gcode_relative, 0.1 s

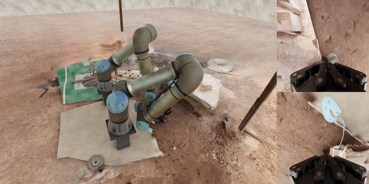R 345 -148 -174, 27 23 -94, -49 87 7, 0. L 404 -112 -176, -16 -17 -97, 49 -87 7, 0. Camera -105 -828 732, 29 74 -60, 93 -36 0

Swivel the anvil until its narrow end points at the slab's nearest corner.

T1 G91 G1 X-0.2 Y0.6 Z0.0
T2 G91 G1 X-0.6 Y0.6 Z0.9 A0.0 B0.0 C0.0 S0.2
